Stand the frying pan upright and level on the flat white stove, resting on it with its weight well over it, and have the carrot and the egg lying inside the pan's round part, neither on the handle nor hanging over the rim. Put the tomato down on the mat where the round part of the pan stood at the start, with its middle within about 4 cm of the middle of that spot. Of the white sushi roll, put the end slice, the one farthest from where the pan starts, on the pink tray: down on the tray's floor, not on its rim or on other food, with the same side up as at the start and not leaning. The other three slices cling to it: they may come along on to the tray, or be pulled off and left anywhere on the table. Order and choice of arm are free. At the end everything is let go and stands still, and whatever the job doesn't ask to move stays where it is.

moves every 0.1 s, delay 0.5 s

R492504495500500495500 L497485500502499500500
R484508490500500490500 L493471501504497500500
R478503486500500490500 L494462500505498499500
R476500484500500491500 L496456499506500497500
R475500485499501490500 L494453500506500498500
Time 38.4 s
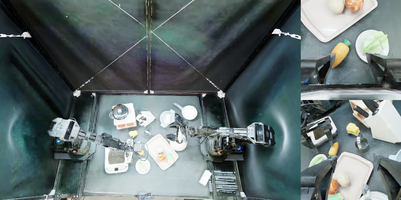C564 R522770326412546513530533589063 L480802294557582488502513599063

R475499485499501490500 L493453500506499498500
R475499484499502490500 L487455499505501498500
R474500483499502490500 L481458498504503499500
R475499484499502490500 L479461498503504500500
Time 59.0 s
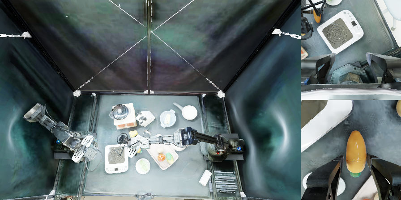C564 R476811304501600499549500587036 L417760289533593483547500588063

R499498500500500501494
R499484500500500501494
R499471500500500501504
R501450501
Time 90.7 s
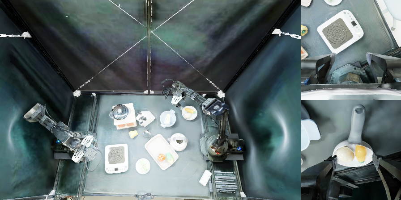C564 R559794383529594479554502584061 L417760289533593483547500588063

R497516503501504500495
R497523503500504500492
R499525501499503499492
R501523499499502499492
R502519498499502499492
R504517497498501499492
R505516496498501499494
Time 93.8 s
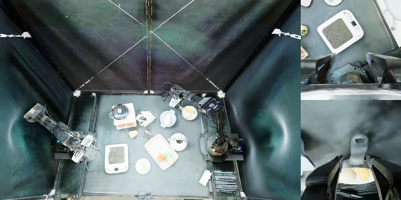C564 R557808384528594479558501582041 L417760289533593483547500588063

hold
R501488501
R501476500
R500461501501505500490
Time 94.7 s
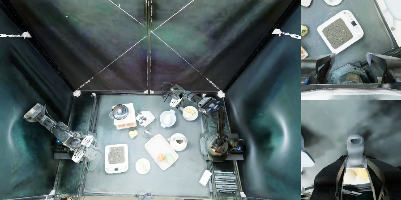C564 R559804382530592476559502581026 L417760289533593483547500588063

R476458473503520503490
R472466469502517503490
R475475473502513503490
R475480472502513502490
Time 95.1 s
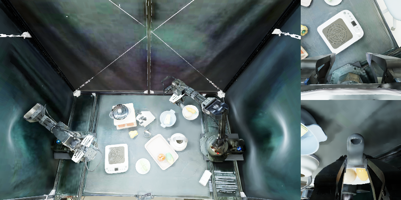C564 R556787380524592470577500564026 L417760289533593483547500588063

R475484470502515502490
R477487471501513502490
R475489470501513502490
R474492468501515502490
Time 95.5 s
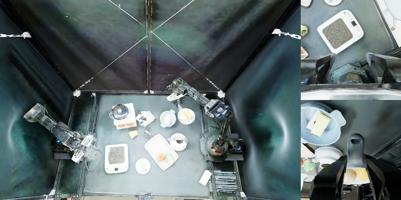C564 R549777370516593466590500543026 L417760289533593483547500588063

R476493471501513502490
R475493471501513502490
R473494469501515501490
R475493472501513502490
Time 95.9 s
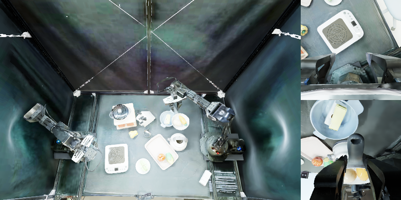C564 R541774361510593465597499525026 L417760289533593483547500588063

R473493471501512502490
R472493470501514502490
R475494473501513502490
R473493472501513503490
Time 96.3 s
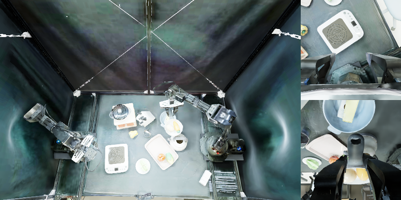C564 R532774352504593464600498504026 L417760289533593483547500588063

R470493472501515502490
R473493474501513502490
R471493473501513502490
R468493474501515503490
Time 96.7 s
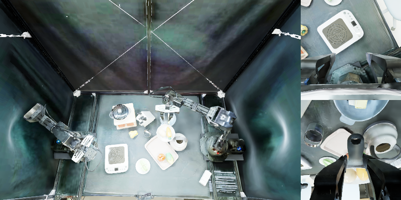C564 R523774342498593464599497487026 L417760289533593483547500588063

R469492476501513503490
R467492476501513503490
R464494476501515503490
R467495478501513503490
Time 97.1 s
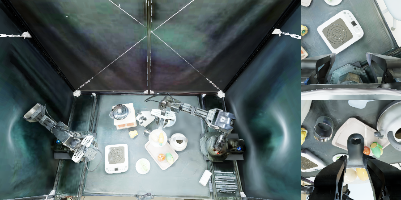C564 R515774334492594466595496468026 L417760289533593483547500588063

R465494478501513503490
R463493478501514502490
R466494480501513502490
R465494478501513502490
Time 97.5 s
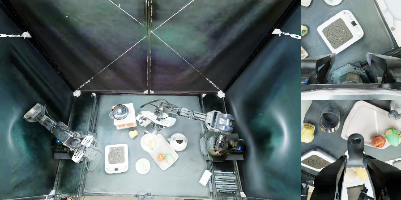C564 R505774326485594469586497449026 L417760289533593483547500588063

R463494478501514503490
R465493480501513503490
R465494479501513503490
R462496479501515502490
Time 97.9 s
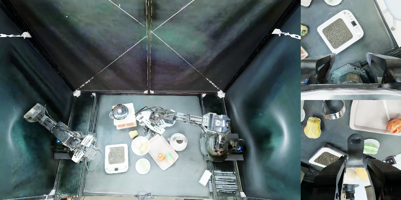C564 R495774318480594473575497434026 L417760289533593483547500588063

R465496481502512503490
R465499480502509503490
R463502481501508503490
R462503480501508503490
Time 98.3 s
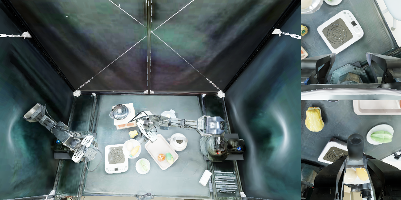C564 R484774312476594477561497421026 L417760289533593483547500588063

R465510481501504503490
R469516482501500503490
R472519485500499503490
R479509489500499503490
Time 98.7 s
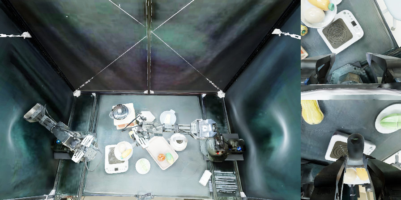C564 R472777306473595483547497412026 L417760289533593483547500588063

R486509493501500503490
R490508494501499504490
R492510495500499504490
R496511494
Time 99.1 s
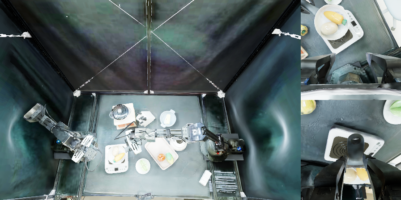C564 R463786301473595484544498410026 L417760289533593483547500588063

R497508495
R498506495
R499505496
R499504495
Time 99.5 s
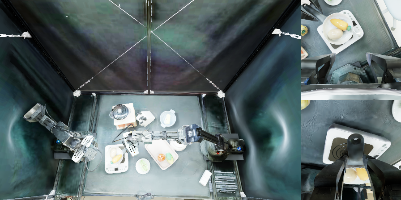C564 R459792300471594485543499410026 L417760289533593483547500588063

R498504496
R498504495
R499503496
R499499495
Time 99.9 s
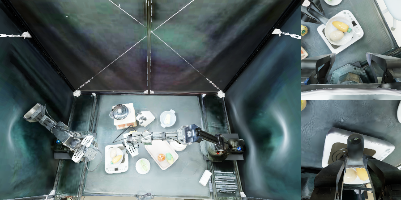C564 R459796300471594484543498410026 L417760289533593483547500588063

R499497496
R499496496
R500496496
R499496496
